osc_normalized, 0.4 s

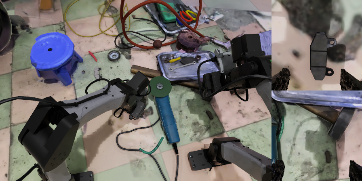R 228 -304 208, 36 1 -93, 0 -100 -1, 79. L 248 0 46, 14 -12 -98, -67 -75 0, 64. Camera -39 31 772, 46 -8 -88, -17 -98 -1

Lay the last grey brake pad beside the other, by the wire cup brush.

[0.000, 0.000, 0.000, 0.000, 0.000, 0.000, -0.69, -0.017, -0.018, -0.037, 0.031, 0.022, -0.007, -0.37]
